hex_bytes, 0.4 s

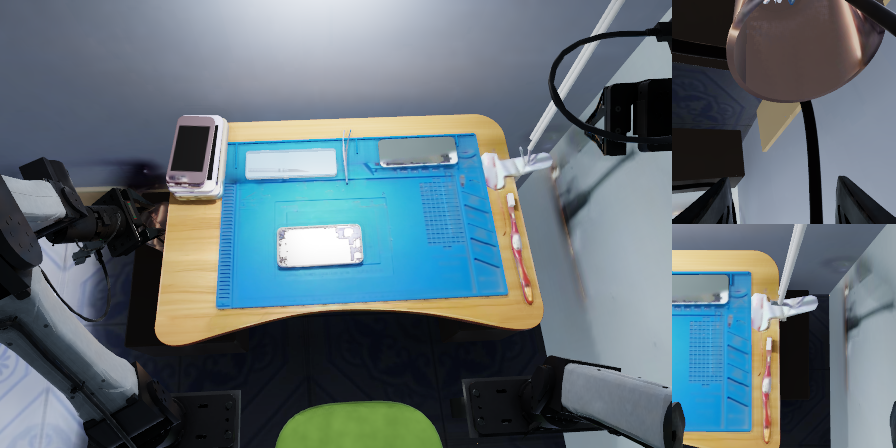R 337 435 297, -2 88 47, 100 -1 6, 98. L -326 808 331, 41 83 38, -45 -18 88, 51. Camera 1003, 1 93 38, 100 -1 0

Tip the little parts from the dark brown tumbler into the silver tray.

8008008008008008000008957D88DC8038037EE7EE
